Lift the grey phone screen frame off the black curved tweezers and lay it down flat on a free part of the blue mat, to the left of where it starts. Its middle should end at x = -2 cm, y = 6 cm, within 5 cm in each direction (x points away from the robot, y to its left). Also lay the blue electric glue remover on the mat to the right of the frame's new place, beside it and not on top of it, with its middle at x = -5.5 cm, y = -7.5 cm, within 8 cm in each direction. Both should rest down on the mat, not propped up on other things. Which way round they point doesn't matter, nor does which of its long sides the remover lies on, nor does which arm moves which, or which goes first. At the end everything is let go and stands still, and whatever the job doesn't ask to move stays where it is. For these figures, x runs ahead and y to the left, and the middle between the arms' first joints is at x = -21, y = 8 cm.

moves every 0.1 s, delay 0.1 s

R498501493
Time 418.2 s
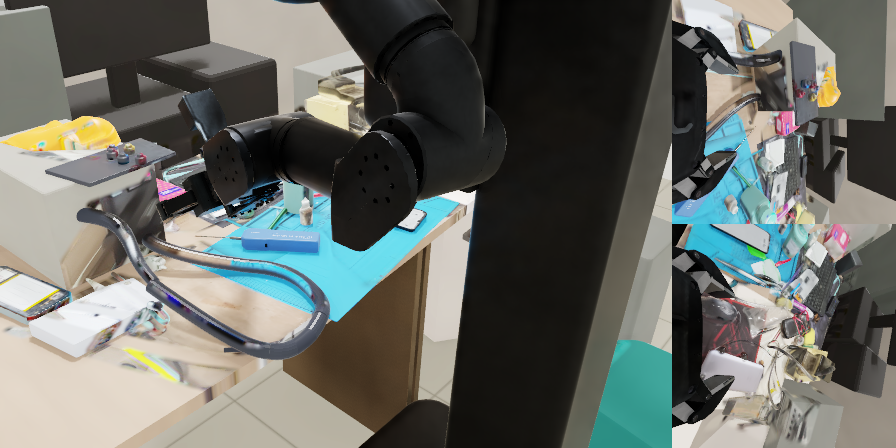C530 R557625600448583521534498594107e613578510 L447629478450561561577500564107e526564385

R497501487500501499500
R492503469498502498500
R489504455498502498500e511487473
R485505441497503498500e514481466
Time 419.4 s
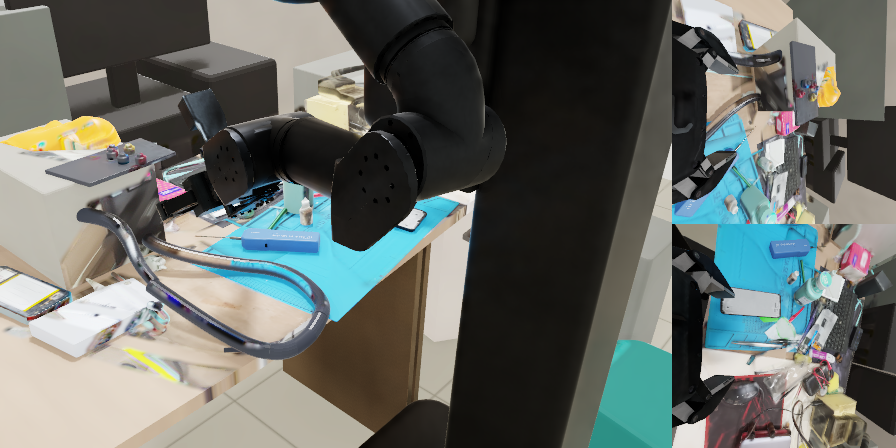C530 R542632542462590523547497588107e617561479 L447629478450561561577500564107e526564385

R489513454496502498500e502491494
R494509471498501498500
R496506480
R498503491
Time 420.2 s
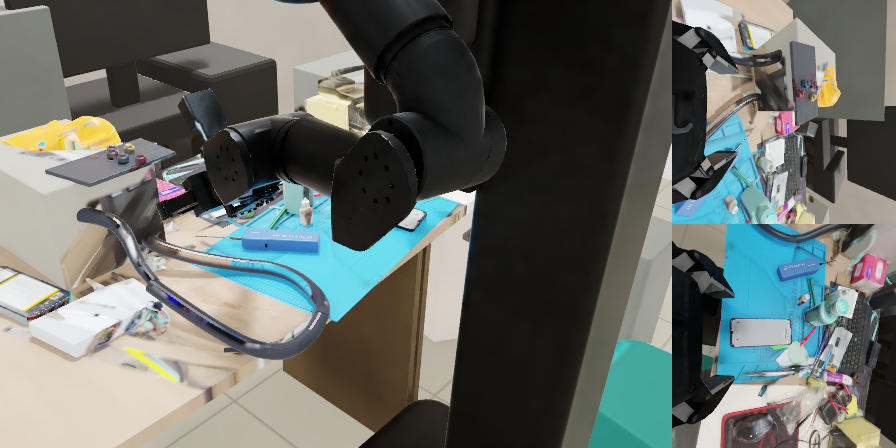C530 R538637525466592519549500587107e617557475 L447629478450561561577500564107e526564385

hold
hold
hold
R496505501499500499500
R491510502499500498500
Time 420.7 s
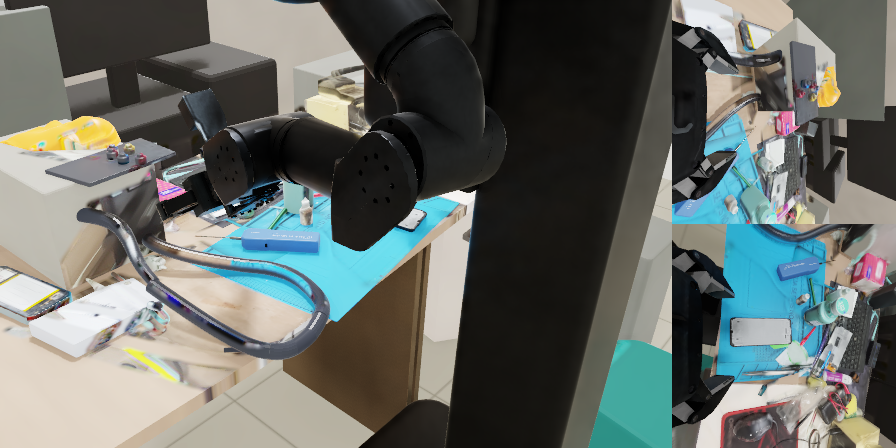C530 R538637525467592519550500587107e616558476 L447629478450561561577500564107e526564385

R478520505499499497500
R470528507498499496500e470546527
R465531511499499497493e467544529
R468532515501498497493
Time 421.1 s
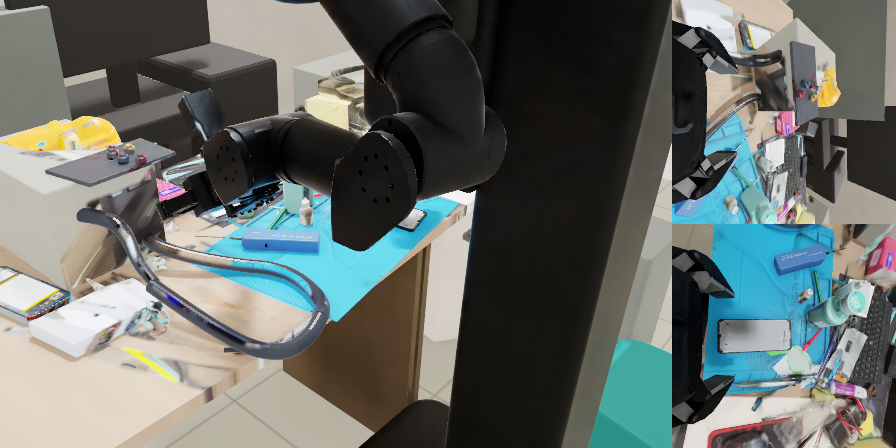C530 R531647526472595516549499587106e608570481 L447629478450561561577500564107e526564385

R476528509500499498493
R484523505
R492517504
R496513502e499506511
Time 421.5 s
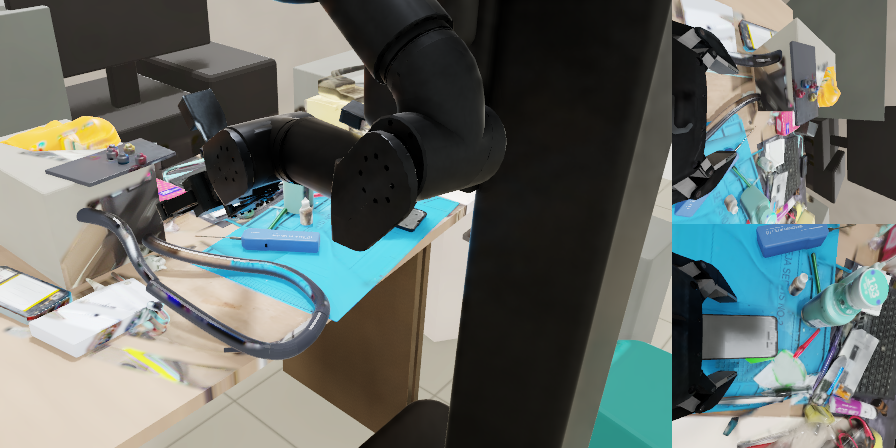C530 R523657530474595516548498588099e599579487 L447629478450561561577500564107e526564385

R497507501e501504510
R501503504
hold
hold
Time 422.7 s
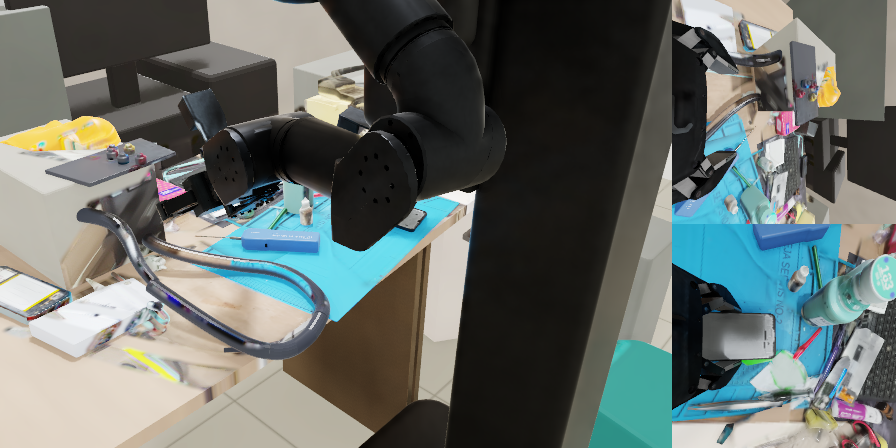C530 R522660531474595516548498588073e599580490 L447629478450561561577500564107e526564385

R500486499498503499490
R490477495498505500490
R486473488498506499490
R475481476499504500490
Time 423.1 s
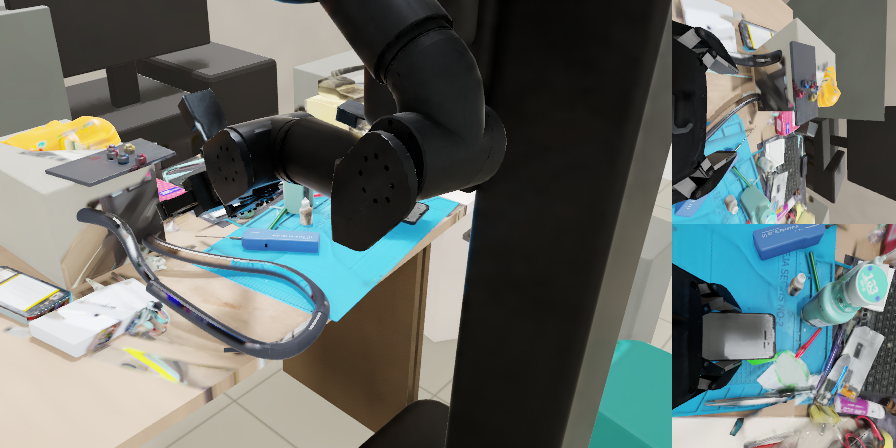C530 R522654527478597514552499585073e597581489 L447629478450561561577500564107e526564385

R469492470500502499490
R473507470498501499490
R476516476499501499490
R487520485
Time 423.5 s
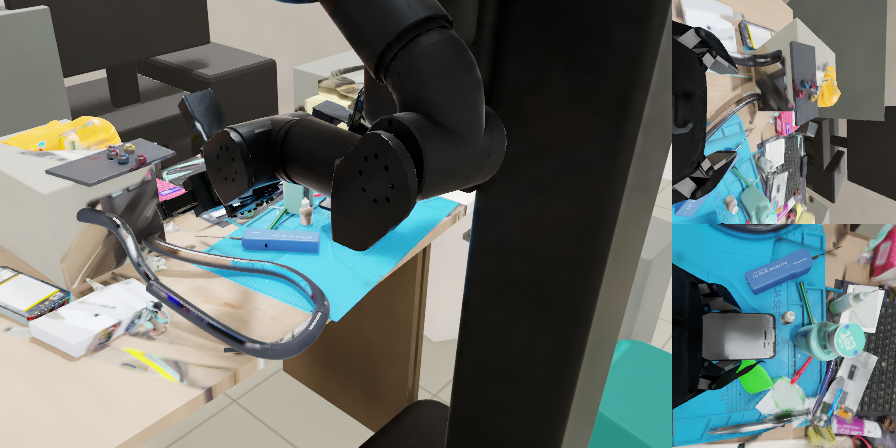C530 R511653516481597513556500583073e593584493 L447629478450561561577500564107e526564385

R493520493
R499516500e505505520
R499511500e506505522
R501507504
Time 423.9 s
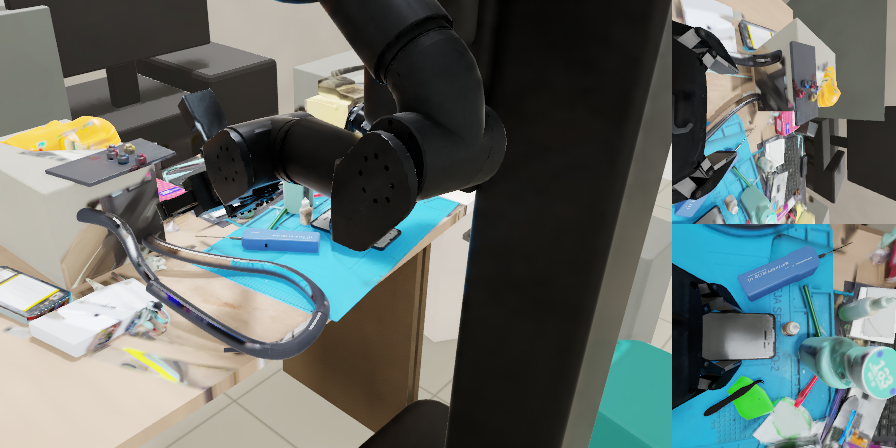C530 R509660512481597512556500583073e592586497 L447629478450561561577500564107e526564385

R499502501
hold
hold
hold
R499499500500500501516
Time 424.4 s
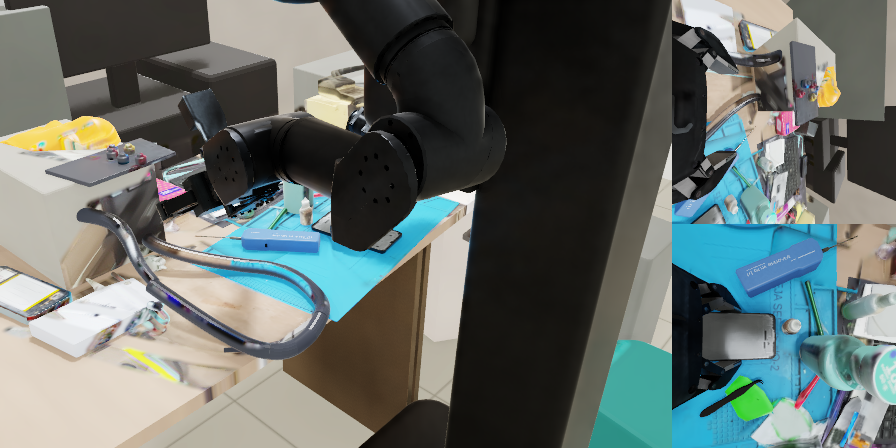C530 R509661513481597513556500583073e592586500 L447629478450561561577500564107e526564385

R500499500500500500516
R500499500500500500513
hold
hold
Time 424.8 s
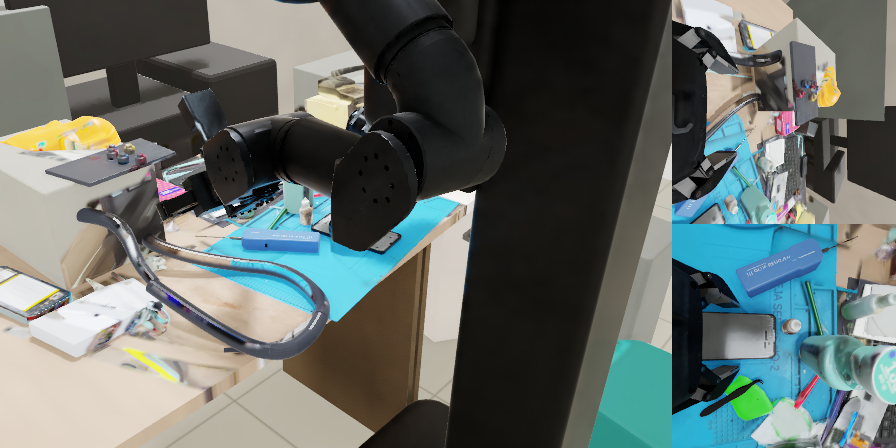C530 R509661513481597513555499583088e592586500 L447629478450561561577500564107e526564385

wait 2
R500494500
R500488500
R496475499500497500500
R492464497500495500500e491502499
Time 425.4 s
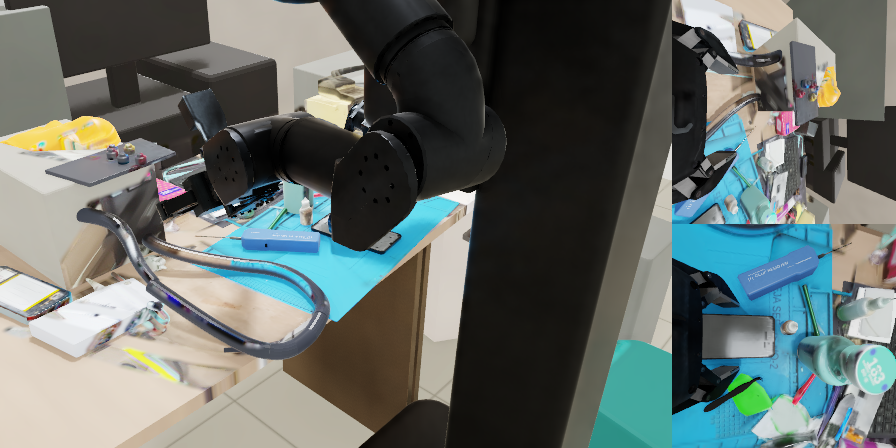C530 R509657512481597513554500584088e591586499 L447629478450561561577500564107e526564385

R474468493500491502492e478508506
R462478491502486503492
R450487484502482504485
R445495480501480504489
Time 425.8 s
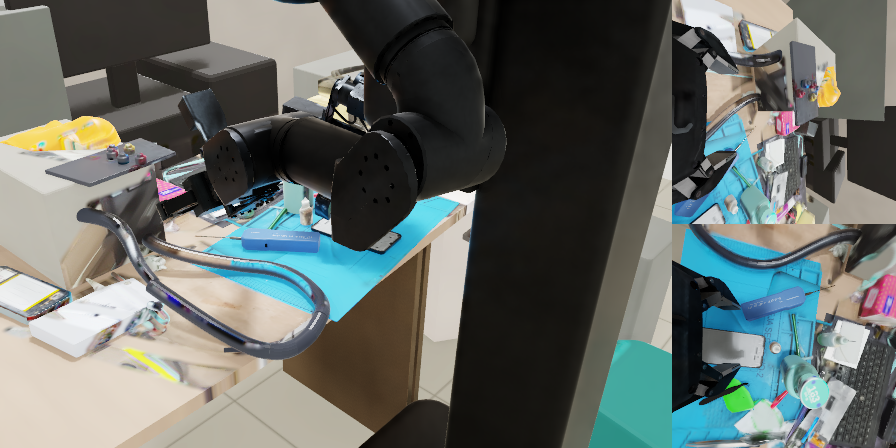C530 R498646508478597510540500591080e582589502 L447629478450561561577500564107e526564385

R454503484502481505485
R464507488503483506490
R481509494504488505491
R489507497503493504495e493500535
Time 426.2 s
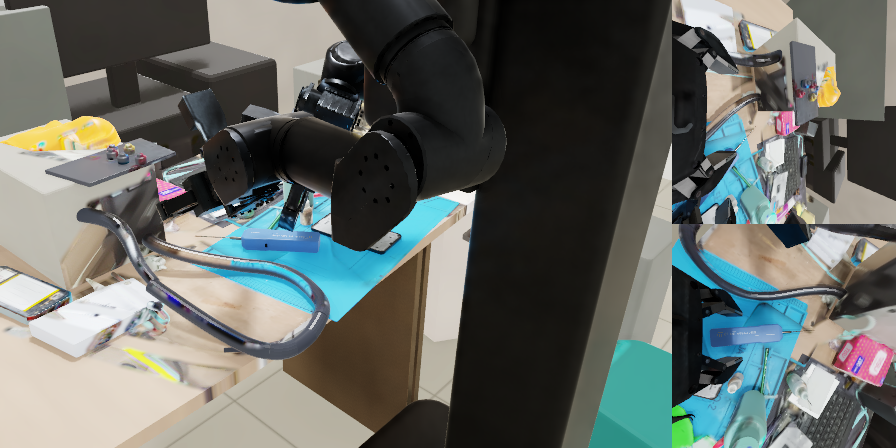C530 R482647500468595504517502598064e570592514 L447629478450561561577500564107e526564385

R497505499502496501500e496500525
R501504506503498499500
R501501502
R501502501
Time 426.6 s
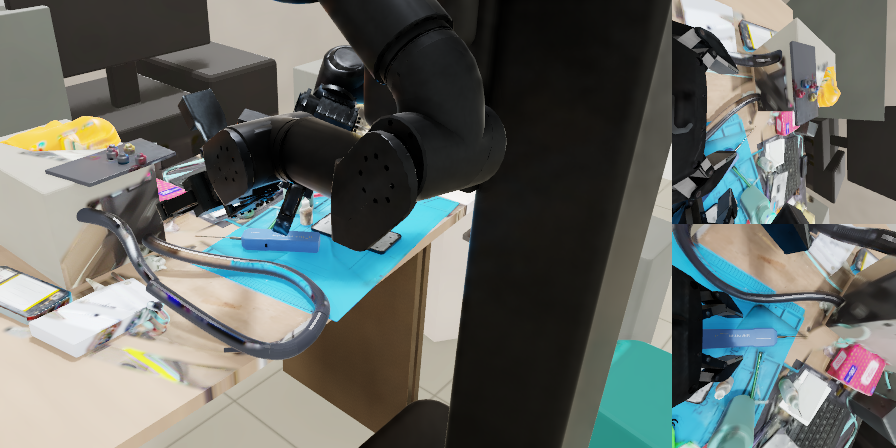C530 R480649499466594504513500599060e568592522 L447629478450561561577500564107e526564385

hold
hold
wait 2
R499505501
R498510502500499500500
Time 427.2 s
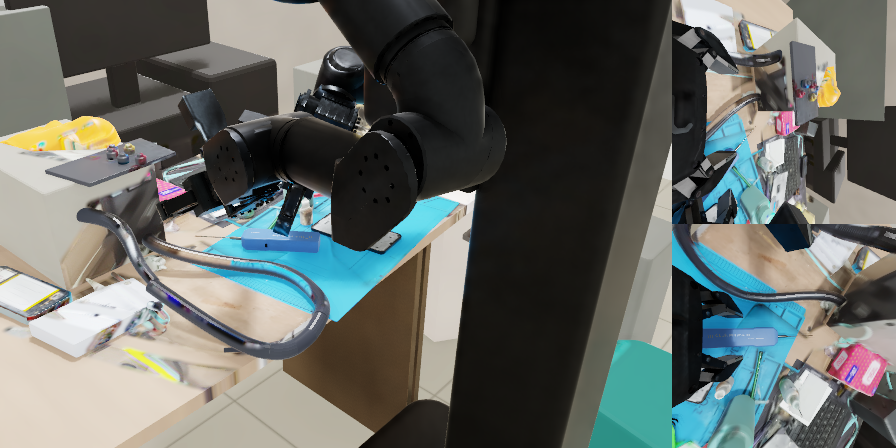C530 R480649499466594504512500599060e568592522 L447629478450561561577500564107e526564385

R497515502e495498521
R495517503e493497522
R496515506
R496510503
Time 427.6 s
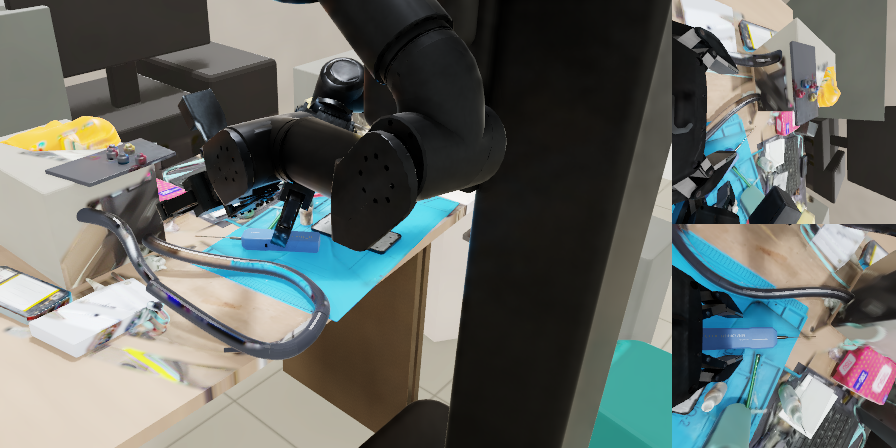C530 R478655500466594503512501599060e566591528 L447629478450561561577500564107e526564385

R498505501500499500460
R500502501500499500460
R500500501500500500467
R501501501500500500478
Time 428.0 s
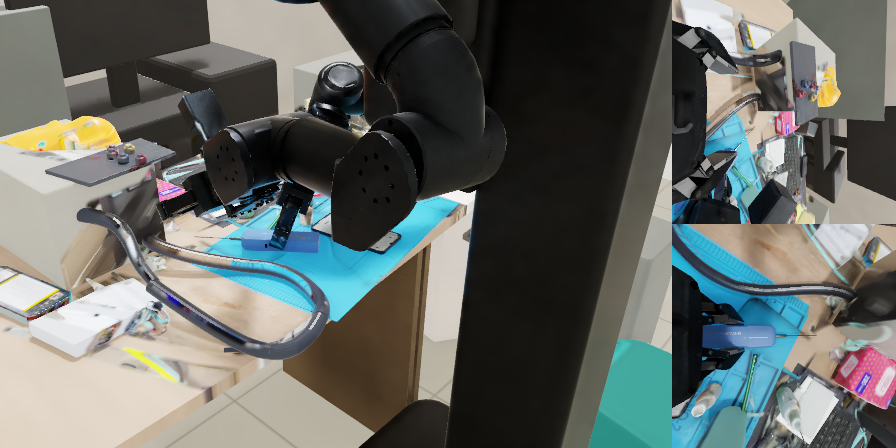C530 R477657500466594503511500599037e565591529 L447629478450561561577500564107e526564385

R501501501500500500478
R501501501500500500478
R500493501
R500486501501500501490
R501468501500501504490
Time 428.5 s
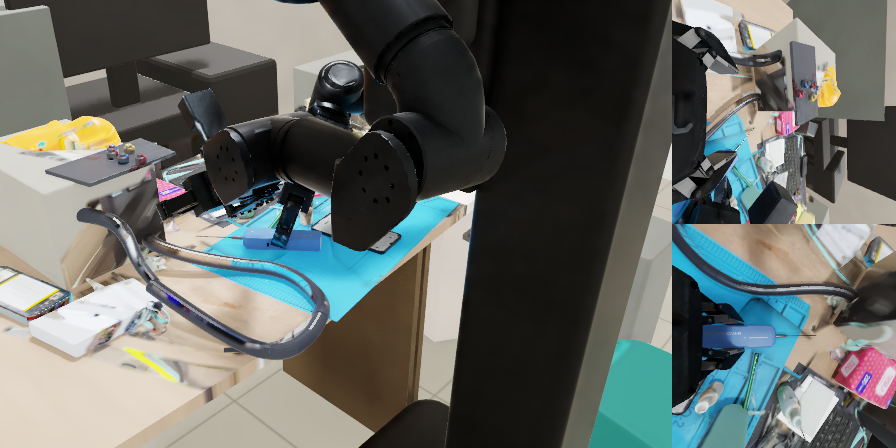C530 R478656500467594504510500599037e566591529 L447629478450561561577500564107e526564385

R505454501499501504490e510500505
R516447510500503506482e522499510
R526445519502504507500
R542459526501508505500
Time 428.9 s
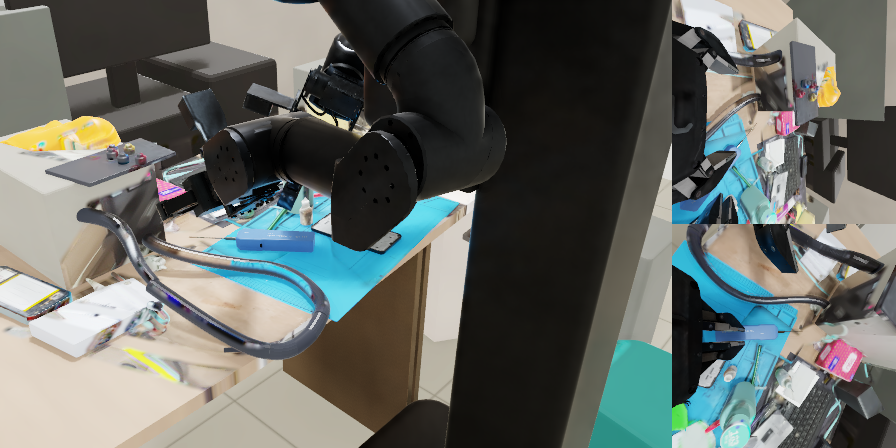C530 R483636503461592505513500599015e571591531 L447629478450561561577500564107e526564385

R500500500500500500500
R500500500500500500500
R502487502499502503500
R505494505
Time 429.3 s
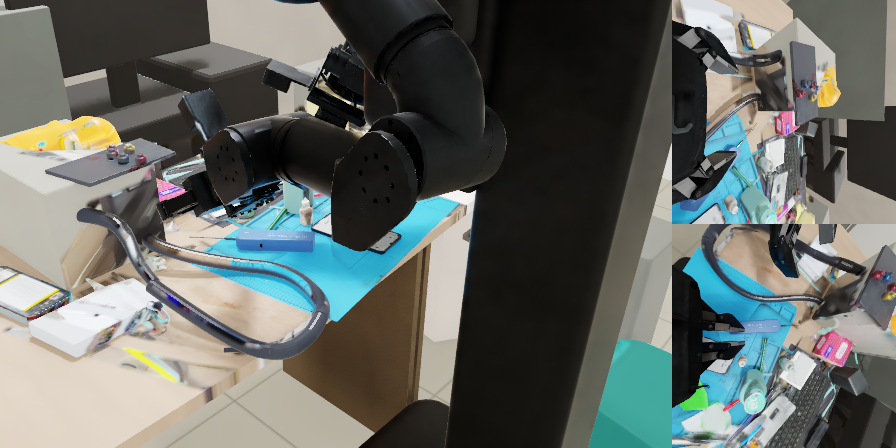C530 R488630506458590507516500599015e577590531 L447629478450561561577500564107e526564385

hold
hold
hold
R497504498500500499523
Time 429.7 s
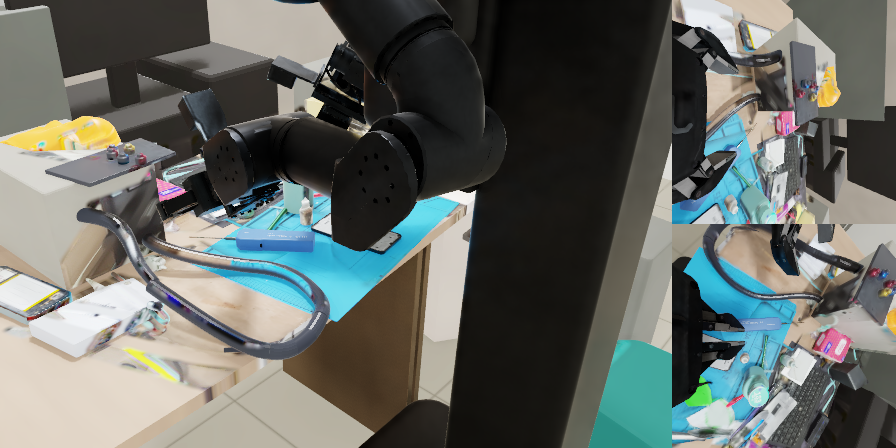C530 R488630507458590508517500599015e579590531 L447629478450561561577500564107e526564385

R495510496500499498523
R490524491499497497537e485500508
R486534487499496496526e479500509
R486535490500496495515
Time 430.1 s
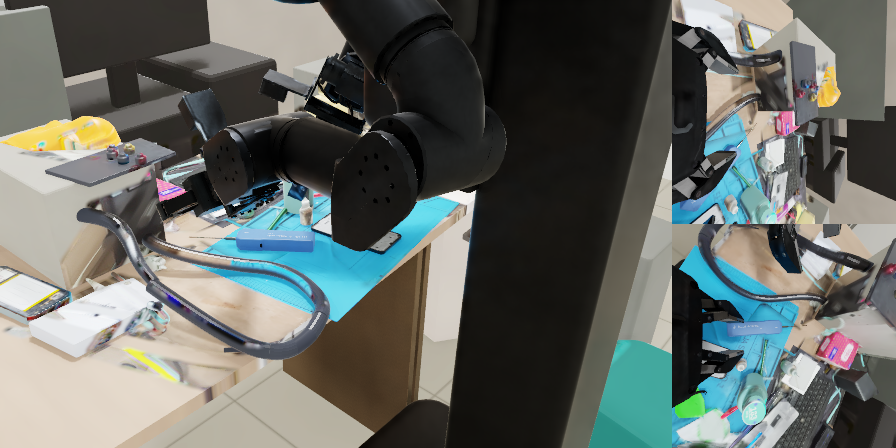C530 R486637504461592506515501599050e575590532 L447629478450561561577500564107e526564385

R486531489499496495500
R490521492500498497500
R493512495500499498500
R496505496e492499505
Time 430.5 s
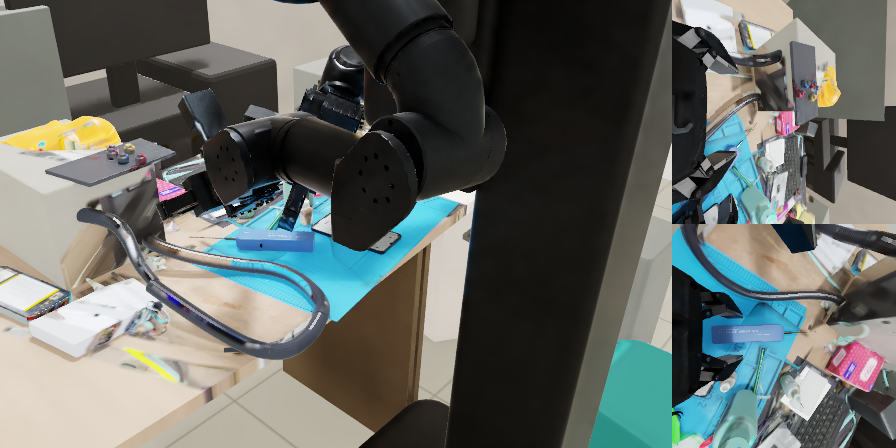C530 R481648501466594504511500599059e568590532 L447629478450561561577500564107e526564385

R498501499e496499506
hold
hold
hold
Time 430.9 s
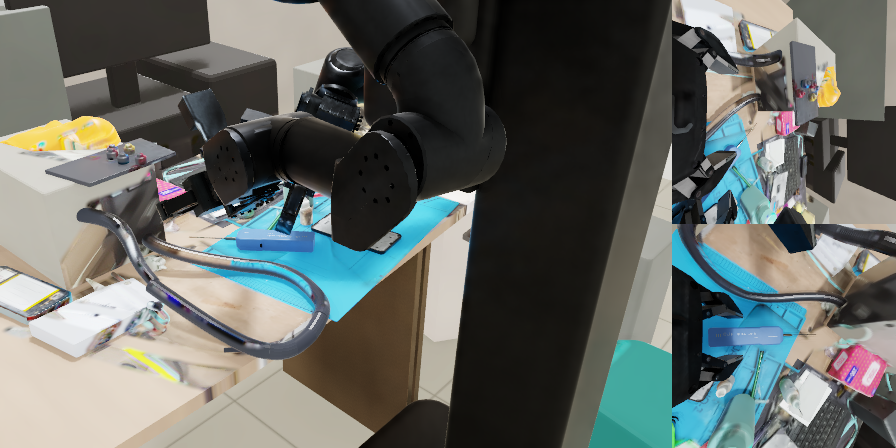C530 R481649500466594503511501599059e566590534 L447629478450561561577500564107e526564385

hold
R496506500501499500500
R492510500
R489514500500498500500
R488518500
R491515500
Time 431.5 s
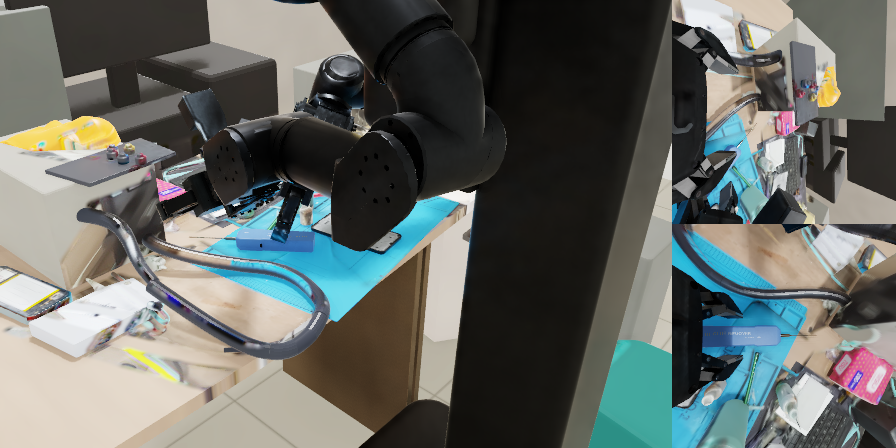C530 R478654500466594503509500600059e564590534 L447629478450561561577500564107e526564385

R494511499e492497507
R496505499499499500460e495498507
R499502502500499500460
R500500501501500500464
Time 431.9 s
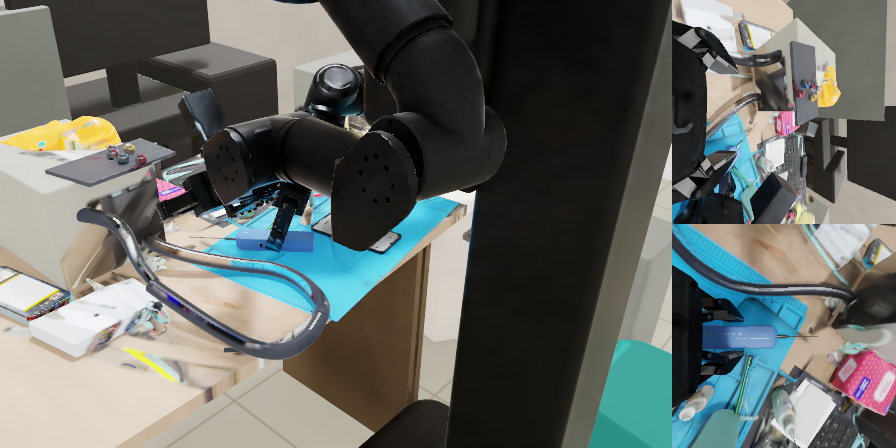C530 R476658500466594502508501600042e561589536 L447629478450561561577500564107e526564385

R500500501500500500475
R500500500500500500475
R500500500500500500475
hold
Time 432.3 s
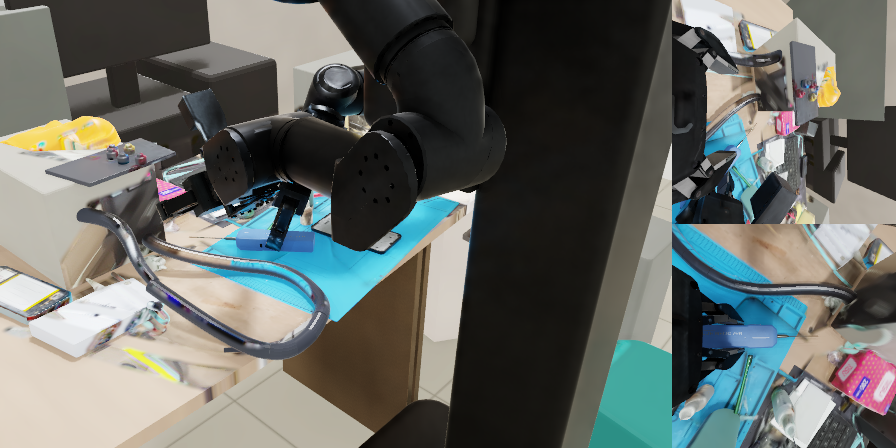C530 R476658500466594502508500600037e561589536 L447629478450561561577500564107e526564385

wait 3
R500494500
R500487500500500501490
R501471499499500503490
R505459500500501504490
R513451504500502505490
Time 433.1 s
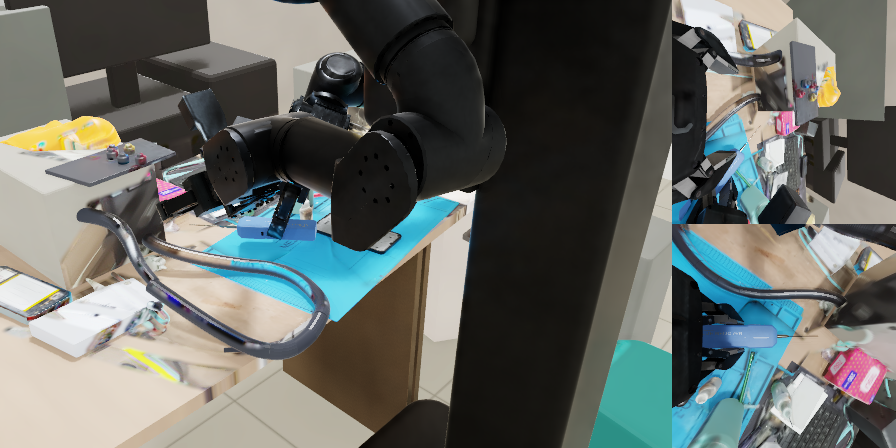C530 R477650501465593504509499600037e563589536 L447629478450561561577500564107e526564385

R522448506499502506490
R533456516499505505490
R542465522500508504490
R550480529500510502490
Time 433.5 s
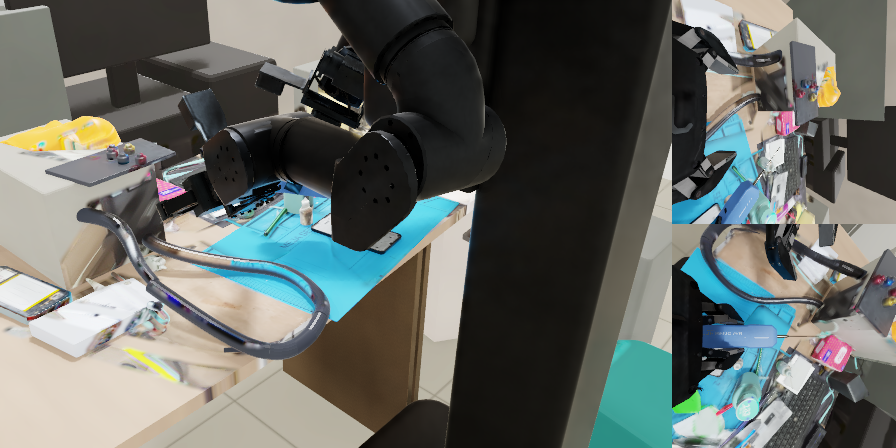C530 R487630506458591506514500599037e576588538 L447629478450561561577500564107e526564385

R555491531499511501490
R558498535500512500490
R559501534500512499490
R559502534500512498490e568452509
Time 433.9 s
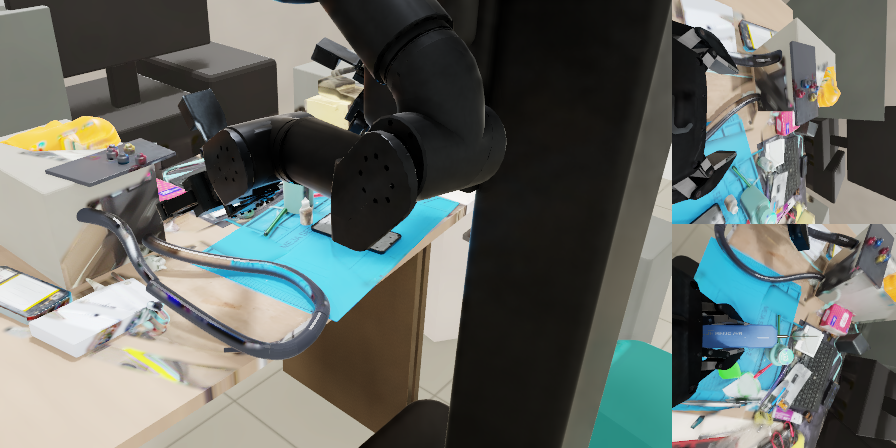C530 R507626520457589514531500595037e602578544 L447629478450561561577500564107e526564385

R560503533499512498490e563443510
R558514529498512497490
R557526526498511495490
R547541518497509494490
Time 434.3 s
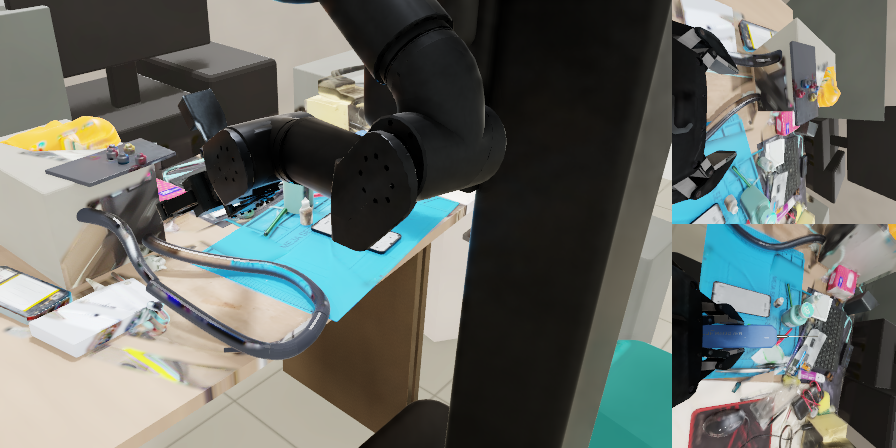C530 R528629534461590521548501588037e624559549 L447629478450561561577500564107e526564385

R537551512497507493490
R523549506497505494490
R511543501497504496490
R502531500498502498490e495519482
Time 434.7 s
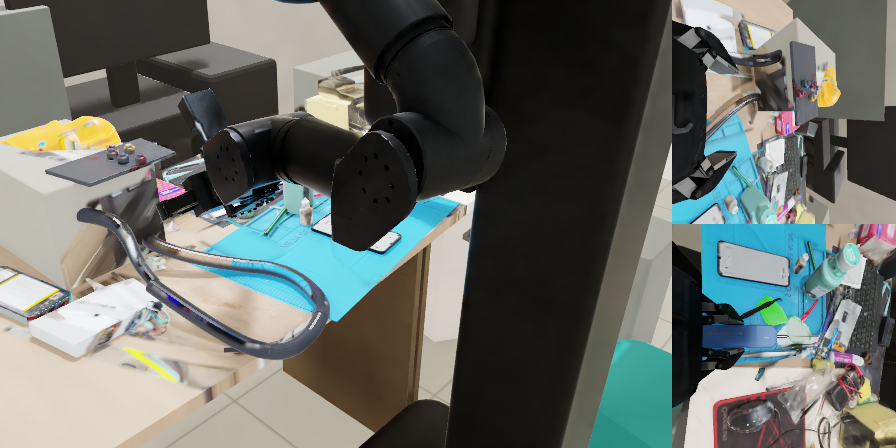C530 R541648540470593521556499583037e628554547 L447629478450561561577500564107e526564385

R499522499498501499490e495516486
R497515499
R498511500
R498505498
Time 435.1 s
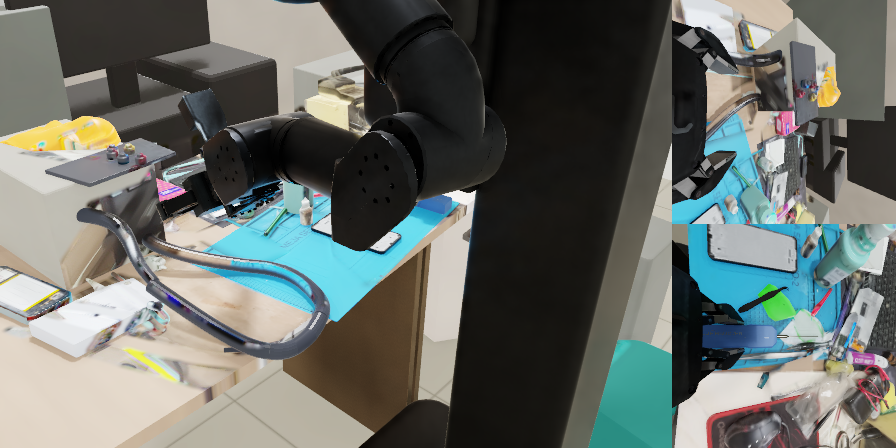C530 R542657540472594520557500582037e627559542 L447629478450561561577500564107e526564385

R498501498
R498500498
R498500498
R498500498
hold
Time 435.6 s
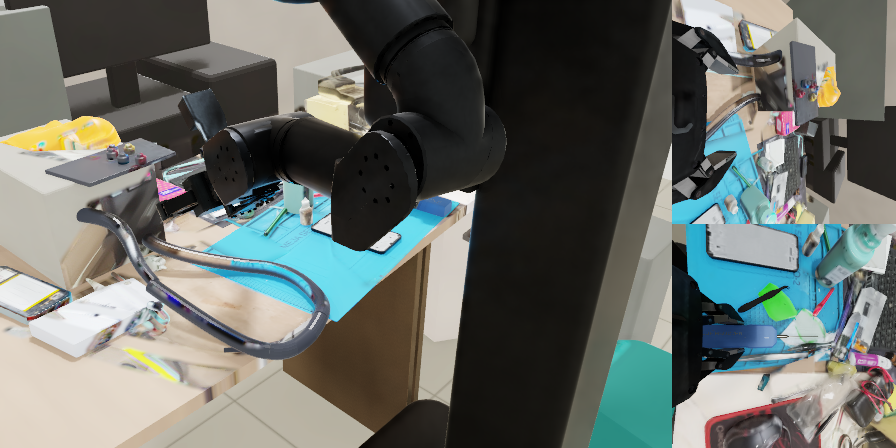C530 R542658540472594519557500582037e626560542 L447629478450561561577500564107e526564385

hold
hold
hold
R500500500500500500514
R500500500500500500514
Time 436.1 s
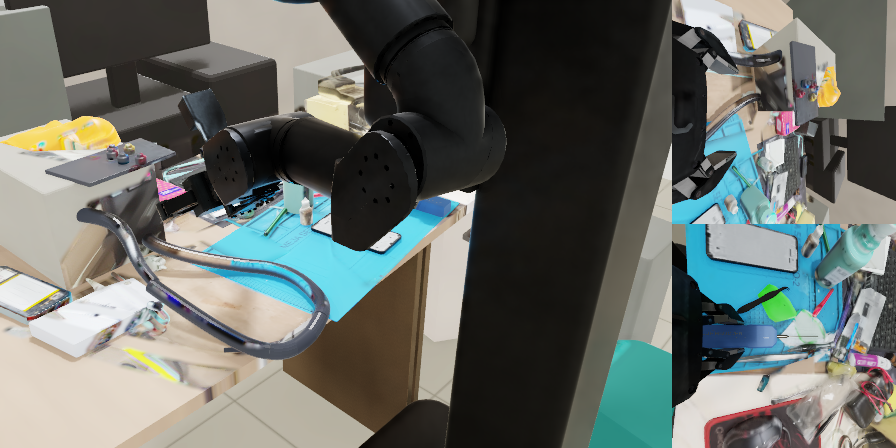C530 R542658539472594519557500582037e626560542 L447629478450561561577500564107e526564385

R500500500500500500511
hold
hold
hold
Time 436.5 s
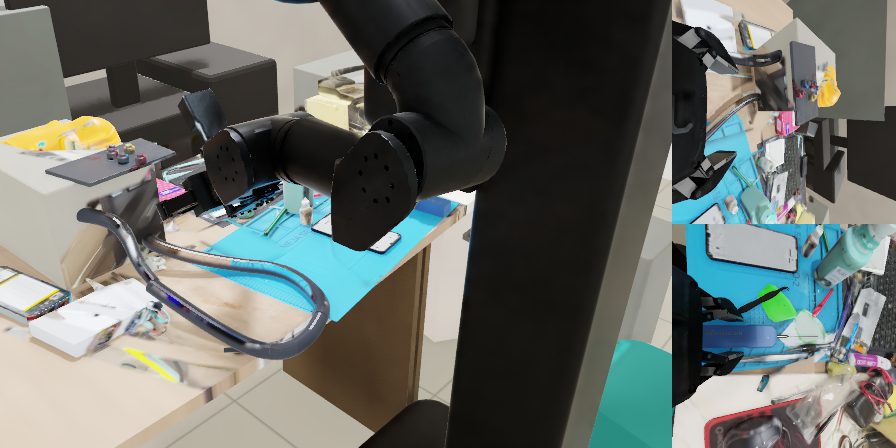C530 R542658540472594519557500582049e626560542 L447629478450561561577500564107e526564385

hold
R500493500500500500506
R500486500500500500506
R501468502502499501525
R502454501503499502523
R503453499503499505537
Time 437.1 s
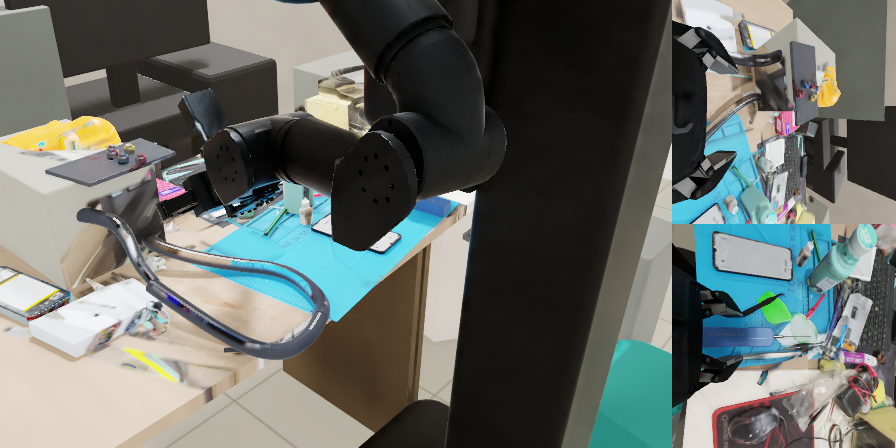C530 R541649539471593520557500582067e628556544 L447629478450561561577500564107e526564385

R504459498504499506527
R507473497503499503524e511476502
R505483496501499501512e507485499
R503492498501500500506
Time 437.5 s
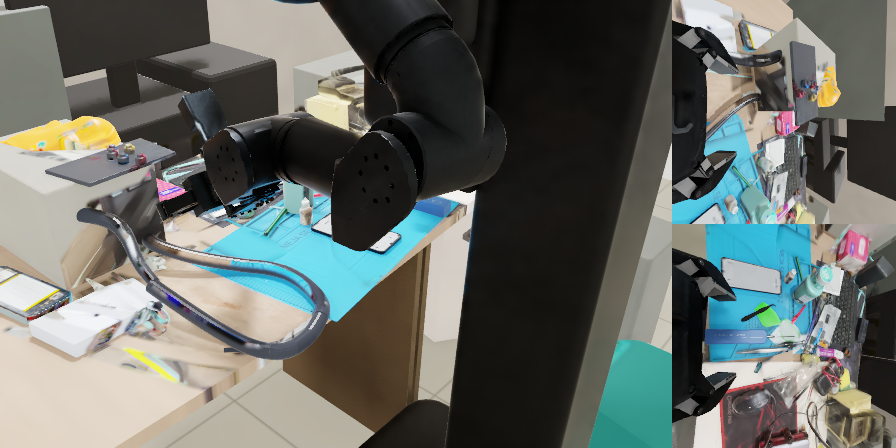C530 R542634539464590524557500582103e633545548 L447629478450561561577500564107e526564385

R502497500
hold
hold
hold
